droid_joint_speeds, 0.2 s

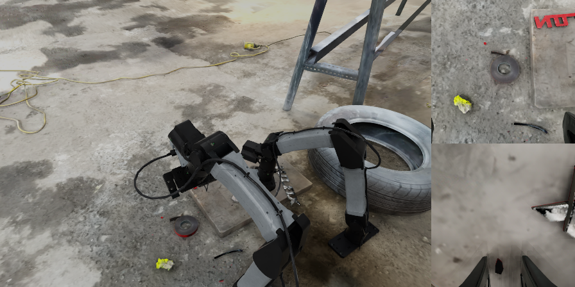R joints 29 109 78 -57 0 -30, 311 -57 49, 4 2 -100, 85 -52 2, 26. L joints 12 77 101 -84 6 11, 277 268 309, 50 0 -86, -2 -100 -1, 98. Camera -250 505 916, 66 -41 -63, -53 -85 0

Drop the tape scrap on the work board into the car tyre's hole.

[0.00, -0.01, -0.03, 0.02, 0.00, -0.01, 0.75, 0.00, 0.00, 0.00, 0.00, 0.00, 0.00, 0.00]
